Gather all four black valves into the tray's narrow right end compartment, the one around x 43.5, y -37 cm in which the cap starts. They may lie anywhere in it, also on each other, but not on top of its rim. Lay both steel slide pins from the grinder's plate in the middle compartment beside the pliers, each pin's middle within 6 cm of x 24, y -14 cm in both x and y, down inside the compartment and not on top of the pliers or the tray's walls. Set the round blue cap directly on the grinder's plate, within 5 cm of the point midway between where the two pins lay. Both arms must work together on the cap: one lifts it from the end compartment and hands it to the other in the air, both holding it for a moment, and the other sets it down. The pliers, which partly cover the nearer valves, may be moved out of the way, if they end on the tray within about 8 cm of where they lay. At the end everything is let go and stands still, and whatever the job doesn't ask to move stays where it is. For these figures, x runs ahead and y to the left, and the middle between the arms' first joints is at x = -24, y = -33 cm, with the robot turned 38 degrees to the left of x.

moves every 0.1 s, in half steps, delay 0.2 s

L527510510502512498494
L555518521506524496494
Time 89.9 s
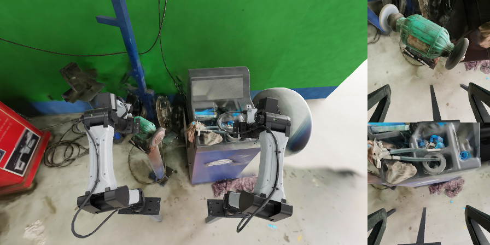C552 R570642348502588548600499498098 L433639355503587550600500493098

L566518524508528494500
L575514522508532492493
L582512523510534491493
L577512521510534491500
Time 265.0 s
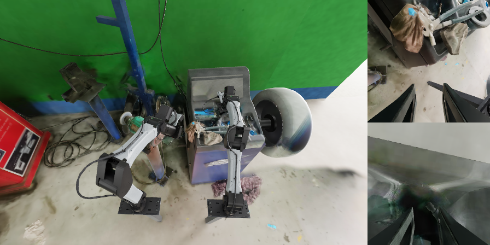C552 R572695439510582556594474522032 L494670366554579530580464452035

R500488502 L423478461496476494500
R502488502 L426482462496476492500
R502488502 L428484464496478492500
R500488502 L432486464494478492500
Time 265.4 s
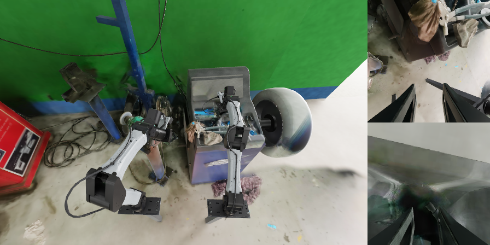C552 R572695439510582556594474522032 L481669359549580534586461466035

R500488502 L434486464496480492500
R500488502 L430490466496478492500
R500490502 L424492468496478492500
R500490502 L422496471496478492500
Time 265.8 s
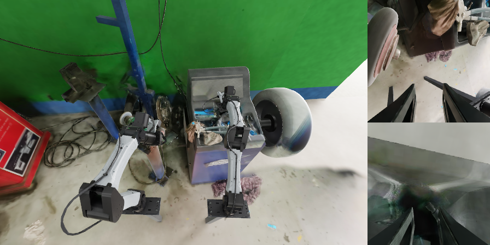C552 R572695439510582556594474522032 L468669354545582535589458482035

R500490502 L445494477500488494500
L445498481500488494500
L437500484500486494500
L425506482498482494500
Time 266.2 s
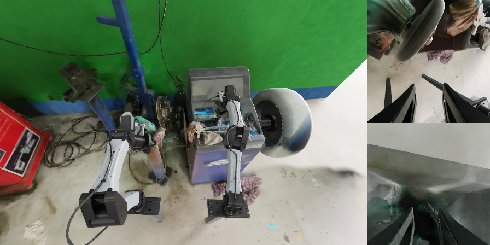C552 R572693439510581557594473522032 L455670350542583536590455499035

L449502487500490496500
L450510497500490496500
L442518503496488496500
L426526504494482494500
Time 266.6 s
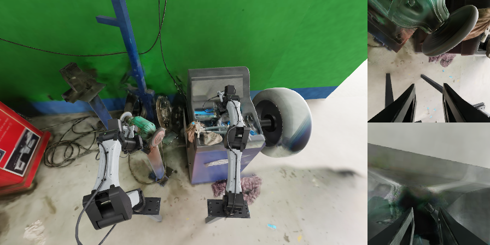C552 R572693439510582557594473522032 L444672348539584538588454512035

L446516503496488496500
L449514511498488496500
L443516519500486498500
L428522528498480498500
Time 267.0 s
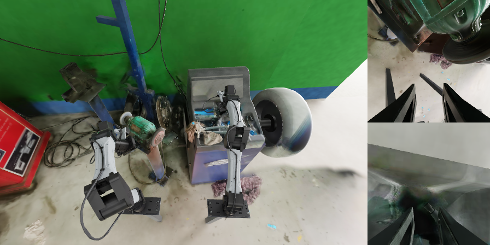C552 R572693439510582557594473522032 L434677348536586536585453525035

L442510528502486500500
L440508534502484502500
L430506542502482504500
L421512547500478504500
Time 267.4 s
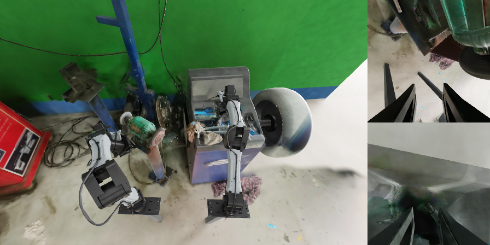C552 R572693439510582557594473522032 L425685350537587533580452537035

L423520551498476504500
L425522557498476504500
L433516554498476504500
L439518560498478502495
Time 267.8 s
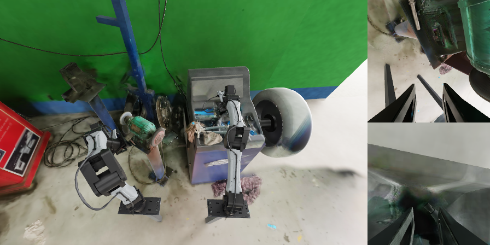C552 R572693439510582557594473522032 L415691356534588533576454546035

L444518569498480504495
L452516567500482504500
L460520569500484504500
L468518570500486504500
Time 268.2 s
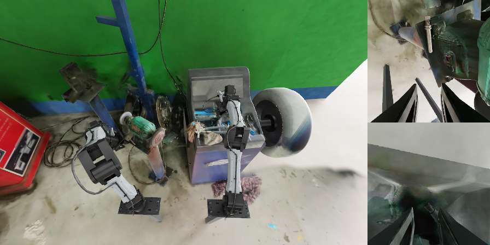C552 R572693439510582557594473522032 L409697363531589533571455554031

L474514568502488504500
L479514557502490504495
L481510549504492504495
L483508545504494504500
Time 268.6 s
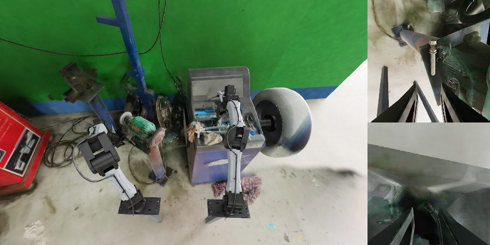C552 R572693439510582557594473522032 L404704373529590532567457561030

L484504539504496504500
L486500535506496504500
L488498533506498506500
L490498529506498506500
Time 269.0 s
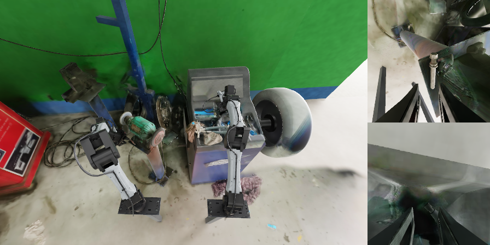C552 R572693439510582557594473522032 L404709377528591531565458564026

L492498529506498506500
L492498527506498506500
L491500525504500504500
L491498519
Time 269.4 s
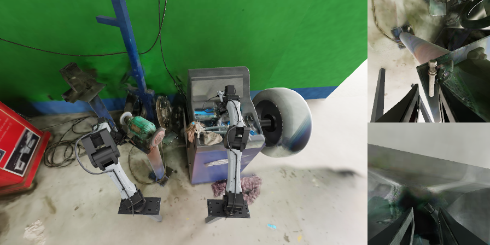C552 R572693439510582557594473522032 L404711379527591532564458564026

L489494519504500504500
L489486519508500506500
L489484519508500506500
L489484517506500504500
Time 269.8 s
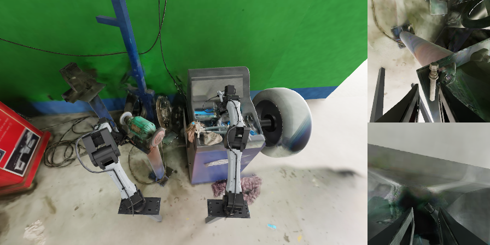C552 R572693439510582557594473522032 L404713379528591531564458565026

L491484515506500504500
L491484515506500504500
L495488510
L494490508
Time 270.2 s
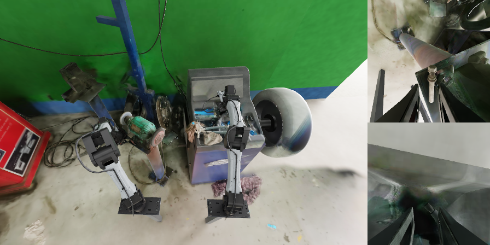C552 R572693439510582557594473522032 L404712380527591532564458564026

L496492506
L498494504
L498496502
L498496502
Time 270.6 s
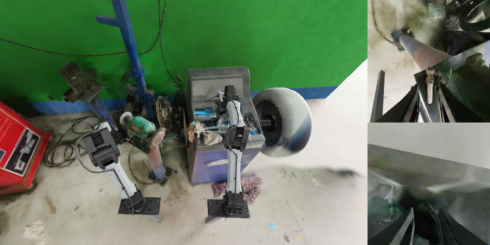C552 R572693439510582557594473522032 L403711381526590533565458564026

L500496502
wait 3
R510506499 L502504504498504498500
R518508497498502502500 L504510506494506496500
R518514499 L506518506492508494500
R520516503 L510534499490508493500
R516522503 L514542495490506493500
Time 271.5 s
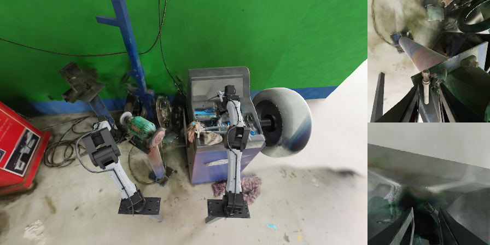C552 R572693439510582557594473522032 L402709384526590535565457563026

R510524503 L514538495492506494500
R506518502 L512528495494506496500
R504526500 L510528497496504496500
R504532498 L508530498496504496500
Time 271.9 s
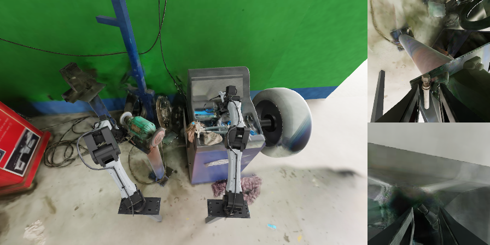C552 R575694440511581557594473521032 L403712384528591532565458563026

R504536496494498502500 L508530498496504496500
R506536494492498502500 L508528494496504496500
R506532496494498502500 L508524494496502496500
R504528496 L508522492496502496500
